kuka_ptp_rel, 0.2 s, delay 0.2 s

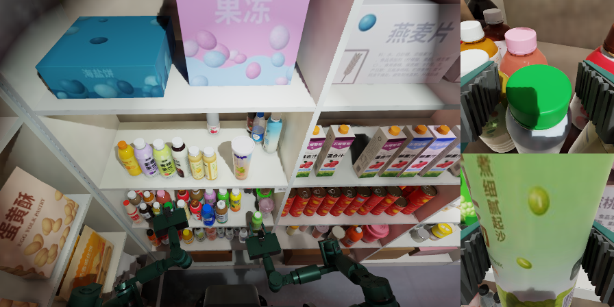R joints -62 78 3 -97 -53 90 93, 436 -135 71, 97 18 -15, 18 -98 0, 54. L joints 63 85 -39 -96 45 97 -73, 511 311 148, 89 31 -34, 33 -94 -1, 55. Camera -43 4 1257, 62 -1 -78, -2 -100 0

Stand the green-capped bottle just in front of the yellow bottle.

R: PTP_REL {A1 -1.09, A2 -0.65, A3 -0.37, A4 -1.11, A5 -1.27, A6 0.50, A7 -0.07}
R: GRIP(15.5)
L: GRIP(53.0)
